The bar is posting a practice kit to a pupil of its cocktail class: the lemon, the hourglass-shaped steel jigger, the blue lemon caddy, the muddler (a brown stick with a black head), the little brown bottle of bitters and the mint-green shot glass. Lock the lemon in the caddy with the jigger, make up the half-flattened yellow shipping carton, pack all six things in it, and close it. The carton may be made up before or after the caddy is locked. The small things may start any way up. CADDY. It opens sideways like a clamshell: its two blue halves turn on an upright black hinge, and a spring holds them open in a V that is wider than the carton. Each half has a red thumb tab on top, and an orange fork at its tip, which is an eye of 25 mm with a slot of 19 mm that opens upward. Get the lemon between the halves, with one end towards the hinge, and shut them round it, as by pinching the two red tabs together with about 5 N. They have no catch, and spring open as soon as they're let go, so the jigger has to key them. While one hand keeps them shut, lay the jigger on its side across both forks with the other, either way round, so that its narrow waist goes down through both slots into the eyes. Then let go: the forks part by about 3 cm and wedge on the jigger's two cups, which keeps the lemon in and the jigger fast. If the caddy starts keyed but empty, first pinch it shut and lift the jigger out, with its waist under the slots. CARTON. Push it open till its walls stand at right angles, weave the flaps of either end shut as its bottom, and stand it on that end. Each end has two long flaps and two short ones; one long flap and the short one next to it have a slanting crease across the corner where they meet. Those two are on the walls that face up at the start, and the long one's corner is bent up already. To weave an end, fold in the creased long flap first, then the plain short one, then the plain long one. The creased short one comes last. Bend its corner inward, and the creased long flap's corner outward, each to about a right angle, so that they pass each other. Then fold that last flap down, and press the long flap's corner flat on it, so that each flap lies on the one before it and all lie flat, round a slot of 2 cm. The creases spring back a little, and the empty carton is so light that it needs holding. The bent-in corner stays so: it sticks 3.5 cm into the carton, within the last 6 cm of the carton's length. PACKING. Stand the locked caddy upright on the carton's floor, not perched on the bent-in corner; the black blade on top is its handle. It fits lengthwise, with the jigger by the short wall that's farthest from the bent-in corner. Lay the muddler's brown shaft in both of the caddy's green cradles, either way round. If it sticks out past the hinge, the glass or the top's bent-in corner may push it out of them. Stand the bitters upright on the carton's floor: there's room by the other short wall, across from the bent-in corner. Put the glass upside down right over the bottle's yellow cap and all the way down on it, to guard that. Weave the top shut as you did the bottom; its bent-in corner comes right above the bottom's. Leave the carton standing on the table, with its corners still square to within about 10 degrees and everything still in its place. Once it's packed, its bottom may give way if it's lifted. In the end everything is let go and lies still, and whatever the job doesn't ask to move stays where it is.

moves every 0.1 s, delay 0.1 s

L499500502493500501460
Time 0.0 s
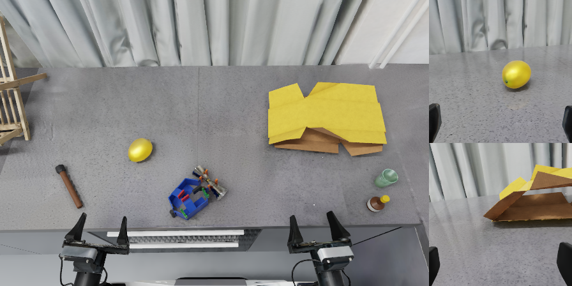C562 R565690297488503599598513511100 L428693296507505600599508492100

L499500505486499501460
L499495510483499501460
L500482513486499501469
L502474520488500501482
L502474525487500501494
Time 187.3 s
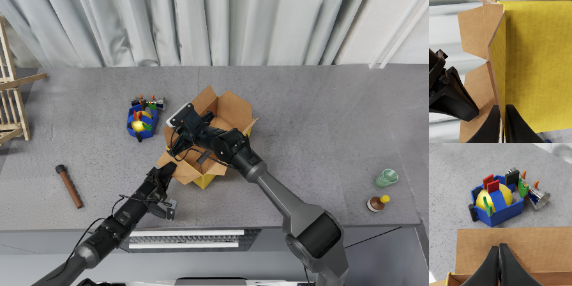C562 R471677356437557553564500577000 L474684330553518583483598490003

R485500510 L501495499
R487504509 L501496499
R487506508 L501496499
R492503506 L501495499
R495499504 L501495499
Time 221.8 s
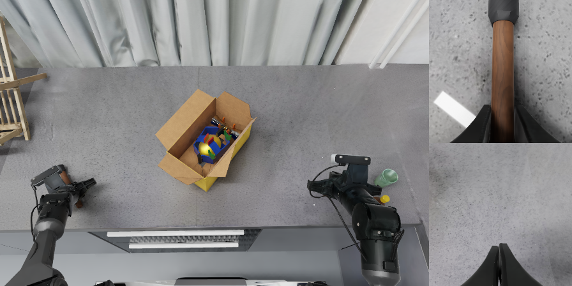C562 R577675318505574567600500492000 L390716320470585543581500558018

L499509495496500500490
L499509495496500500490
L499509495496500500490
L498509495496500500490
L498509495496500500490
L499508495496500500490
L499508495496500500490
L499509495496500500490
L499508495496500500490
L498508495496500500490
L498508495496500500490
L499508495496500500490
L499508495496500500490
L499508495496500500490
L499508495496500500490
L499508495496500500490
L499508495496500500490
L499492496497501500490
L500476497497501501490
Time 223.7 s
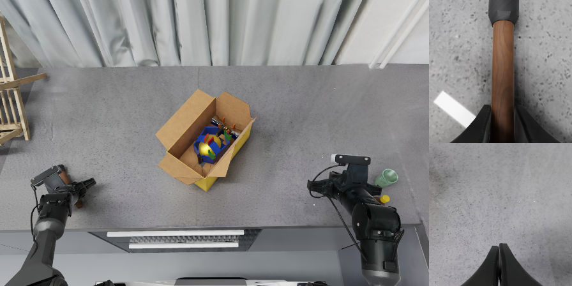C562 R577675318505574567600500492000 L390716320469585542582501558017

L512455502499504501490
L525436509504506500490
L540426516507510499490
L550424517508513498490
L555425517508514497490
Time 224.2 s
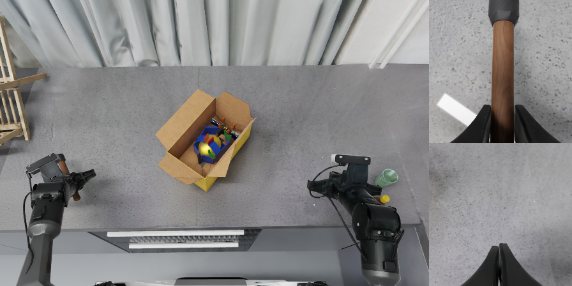C562 R577675318505574567600500492000 L397698323472585544586501552017

L558425516507515496490
L567437517506519494490
L576449518504523493490
L585469520502527492490
L590483521500529492490
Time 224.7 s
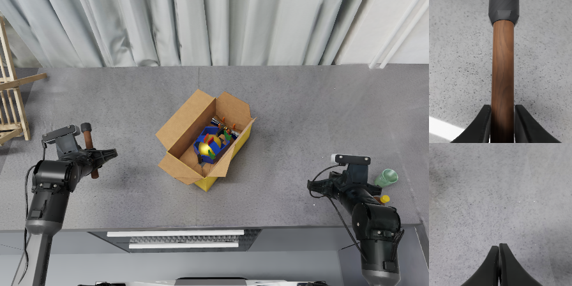C562 R577675318505574567600500492000 L423673331490583555596493528017

L593489521500529491490
L594489521501529491490
L594488520502528490490
L594486518502528490490
L592491516502527490490
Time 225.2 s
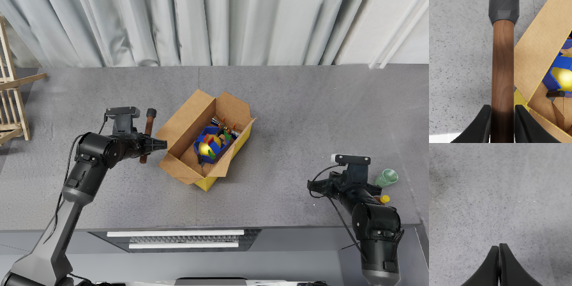C562 R577675318505574567600500492000 L460673341519584550598484490017

L590496514501528490490
L580502510501526491490
L571503507501524491490
L560500504502520491490
L553495504503518490490
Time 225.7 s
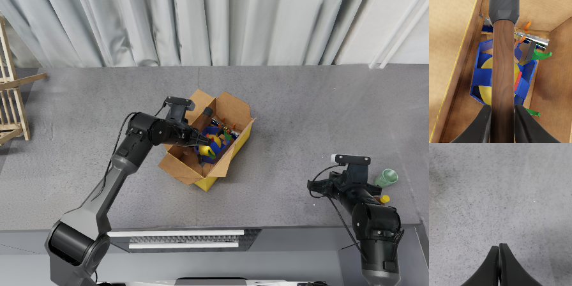C562 R577675318505574567600500492000 L490683349539585535588477459017

L546489502504515490490
L542485501504513490490
L530478497505509491490
L520472494505505491490
L514469492504503492490
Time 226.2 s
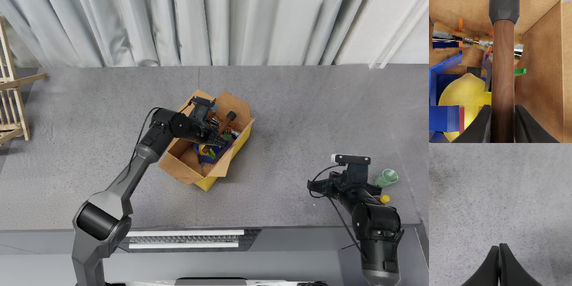C562 R577675318505574567600500492000 L503691353546584527580474446017

L513470492504503492490
L512470492504503492490
L511469491503502492490
L511469491503502492490
L511469491503502492490
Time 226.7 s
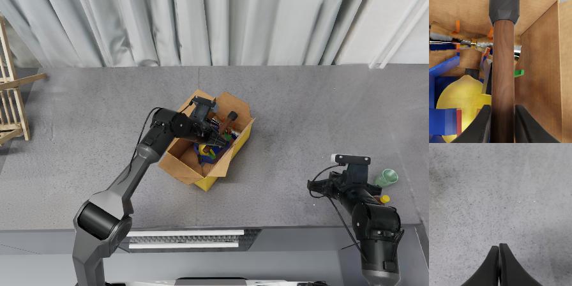C562 R577675318505574567600500492000 L503691353547584527580474445018

L511469491503502492490
L511469491503502492490
L511469491503502492490
L509472492503502494490
L506478494503501496490
L502487497502501498490
L501493498
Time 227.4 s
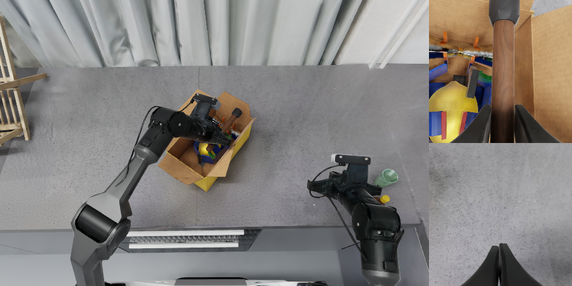C562 R577675318505574567600500492000 L506685352551581528577470444018

L500494499
L500494499
L500494499
L500494499
L500494499
L500494499
L500495499
L500497500
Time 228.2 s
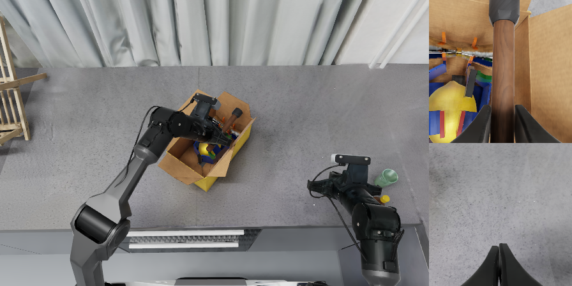C562 R577675318505574567600500492000 L506684351552581528577470444018

hold
hold
hold
L500506501500501501490
L500513501500503502490
L500517501499503502490
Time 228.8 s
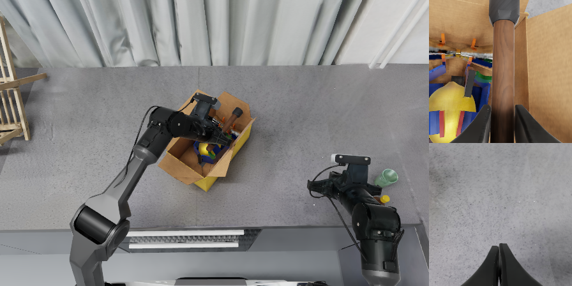C562 R577675318505574567600500492000 L506684351552580528576471442018

L500520501
L500521502
L500522503498499501490
L500520503
L500519503
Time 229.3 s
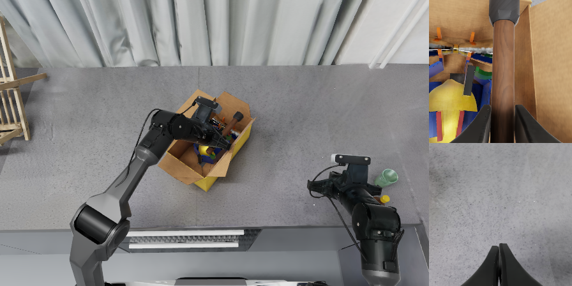C562 R577675318505574567600500492000 L506688351552581527575471441018

L500518502
L500518502
L500518502
L500518502
L500518501
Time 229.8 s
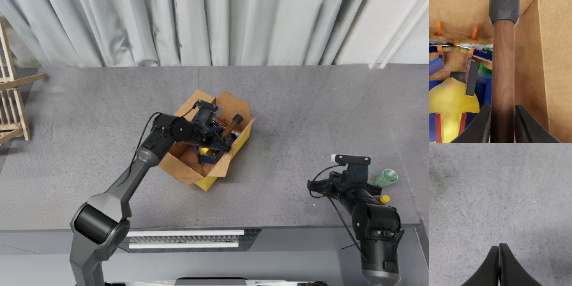C562 R577675318505574567600500492000 L506692351552581527575471441018

L500518501
L500515501
L500511501
L500509501
L500510501
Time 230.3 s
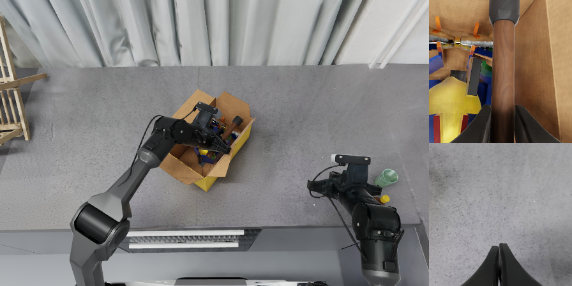C562 R577675318505574567600500492000 L507694351552581527575471441018

L500510502
L500510502
L500509501
L500508501
L500508501
L500508501
L500507501
L500508501
L500508501
L500508501
L500508501
L500508501
L500507501
L500505500
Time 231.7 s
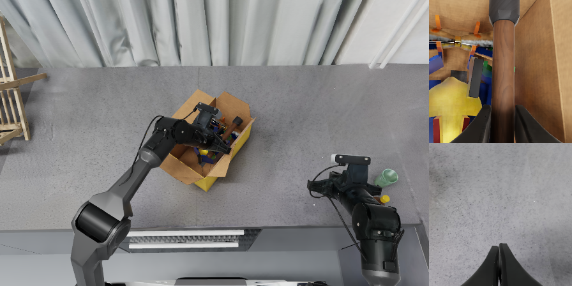C562 R577675318505574567600500492000 L507696352552581526575471441018

L500503500
hold
hold
R512502495499506501540 L499500499
R524505490499512501540
R539512485496518502537 L499500499500500500514
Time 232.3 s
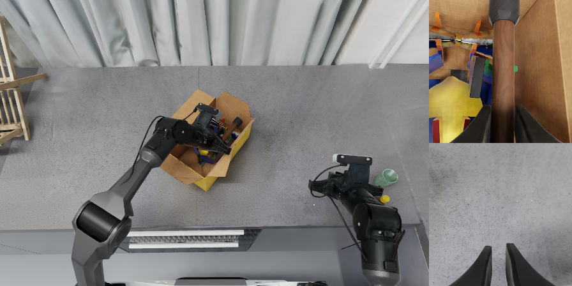C562 R581676318508575566599500487031 L507697352552582526576471441018

R547516481495522502517 L499499499500500500507
R552518479493524502505
R552521478492525503500
R550521480491524504500 L496484501
R546521482491521505500 L493469502
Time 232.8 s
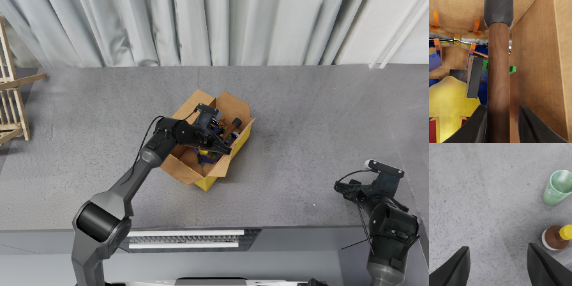C562 R602683310526581553589501455048 L507696352552581526575471441025

R539518485492518504500 L483454499502497500500
R535513487494515503500 L473448494504494500500
R530509490496513503500 L454451487506488502500
R528507491497511502500 L439455483507484504500
R518503494498507501500 L427468480506481506500
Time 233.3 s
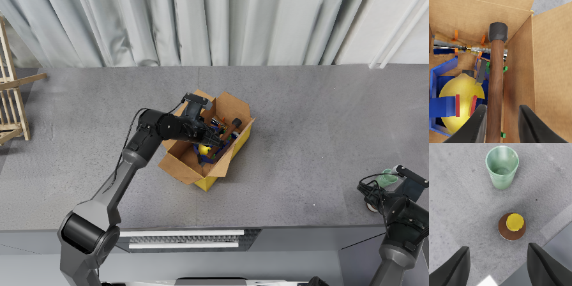C562 R616690305531587539577501436048 L496676347550579535580474446025

R509499497499504500500 L421479480506480507500
R503496499 L418493480506479509500
R501496499 L416502481505479510500
R501496499 L415507482506478510500
R500497499 L414509482506478510500
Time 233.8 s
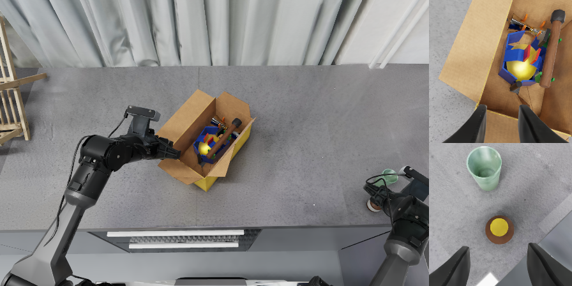C562 R618691305532587537575501434048 L467669336533580551593484466025

R500496499 L415511482506478510500
R500497499 L416513483506478510500
R500497499 L425514484505481509500
R500497499 L433515486504483508500
R500497499 L444514489503487508500
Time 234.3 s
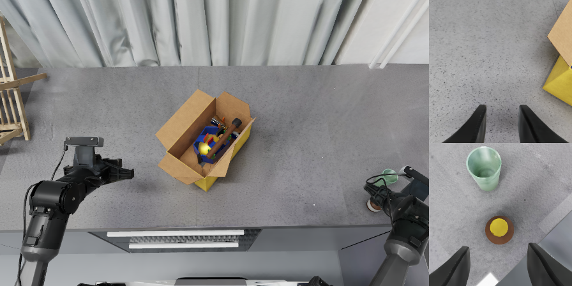C562 R618690305532587537575501434048 L435670324509576565600493493025

R500497499 L452514492502489507500
R500497499 L461513495501490506500
R499498499 L467512496500491505500
R499499499 L478511501499494504500
L486510506498497503500
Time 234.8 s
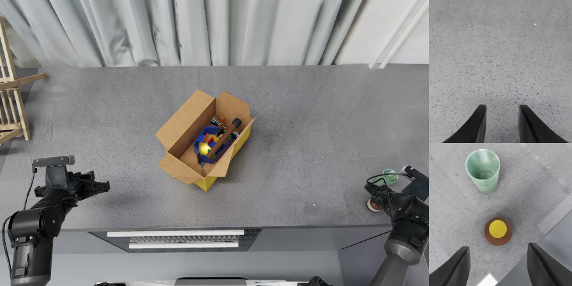C562 R619690305533587537575500434048 L418672316494572570600499509025

L491510509497499502500
R498499499 L492509510497499502500
L492509510497499502500
L493510510497499502500
L493510510497499502500
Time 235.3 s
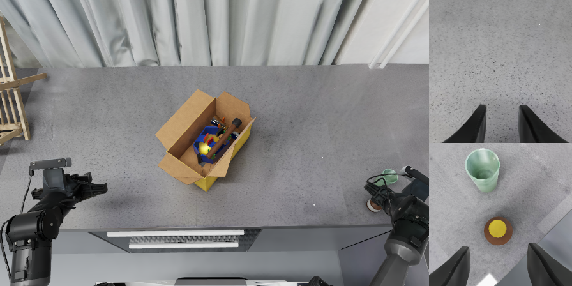C562 R619690305533587537575500434048 L418672316495571570600500508025

L493510510497499502500
L492510510497498502500
L492510510497498502500
L492510510497498502500
L492510509496498502500
L492510509496499502500
L492510509496499502500
L492510509496498502500
L493510509496498502500
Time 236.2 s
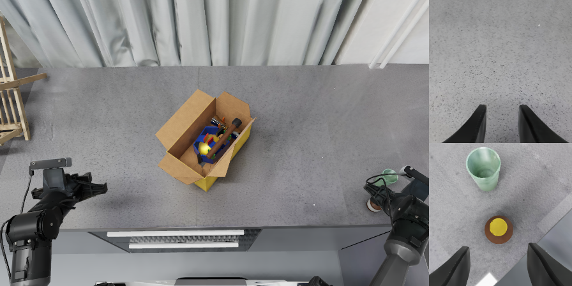C562 R618690304533587537575500434048 L418672316495571570600500508025

L492510509496498502500
L492510509496499502500
L492510509496499502500
L492510509496499502500
L493510509496499502500
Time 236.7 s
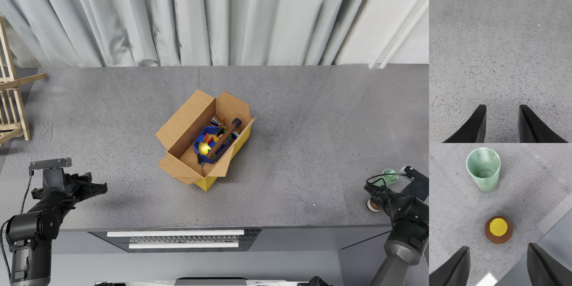C562 R618690304533587537575500434048 L418672316495571570600499508025

L493510509496499502500
L493510509496498502500
L492510509496498502500
L492510509496498502500
R503509504 L492510509496499502500
R506517507 L492510509496499502500
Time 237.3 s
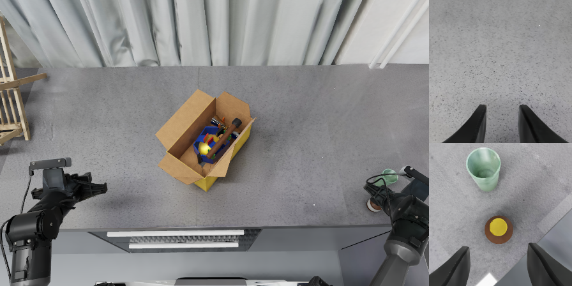C562 R618690305533587537575500434048 L418672316495571570600499508025

R506516507 L492510509496498502500
R507520507 L493510509496499502500
R507520507 L493510509496498502500
R507521507 L492510509496498502500
R506519507 L492510509496498502500
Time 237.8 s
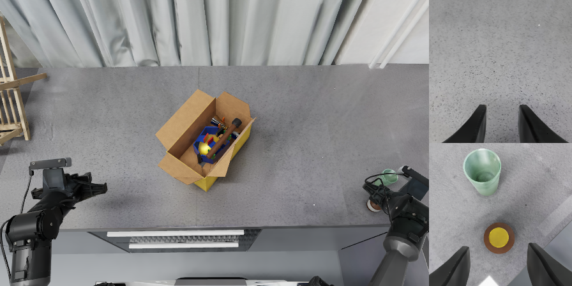C562 R620695307533587537575500434048 L418672316495571570600499508025

R505516506 L492510509496499502500
R505514505 L492510509496499502500
R504513504 L492510509496498502500
R504513503 L493510509496499502500
R504513503 L493510509496498502500
